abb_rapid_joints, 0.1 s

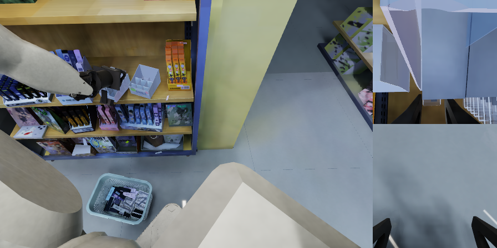R joints -15 -7 3 7 0 29 0, 473 -328 52, 77 -6 -63, 3 -99 13, 89. L joints 10 118 -68 -121 -70 32 17, 360 642 651, 79 32 -52, -37 93 1, 25. Torso joints -613. Base. Head 40 58. Camera 106 86 1156, 41 35 -84, 65 -76 0
T_ROB_R: MoveAbsJ [-15.1,-7.0,3.2,7.1,0.1,28.6,0.4], vmax, fine, tool0;
T_ROB_R: g_MoveTo 89.1;
T_ROB_L: MoveAbsJ [9.9,118.2,-68.1,-120.9,-70.3,32.5,17.5], vmax, fine, tool0;
T_ROB_L: g_MoveTo 24.5;
Set_torso [-613.2];
Set_base [0.0,0.0,0.0];
Set_head [40.3,58.2];

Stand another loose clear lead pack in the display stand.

T_ROB_R: g_MoveTo 88.9;
T_ROB_L: MoveAbsJ [9.9,118.2,-68.0,-121.0,-70.3,32.5,17.5], vmax, fine, tool0;
T_ROB_L: g_MoveTo 34.7;
